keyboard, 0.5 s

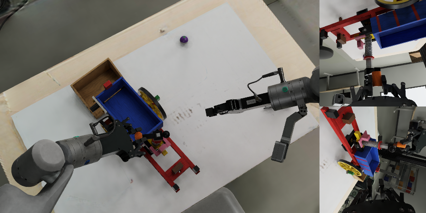R 127 814 254, -89 45 -9, -42 -88 -21, 14. L -50 795 190, 61 71 35, -43 -7 90, 18. Camera 1038, 0 95 31, 100 0 0

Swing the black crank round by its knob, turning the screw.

R> x1 L> d46 f2 w47 x14
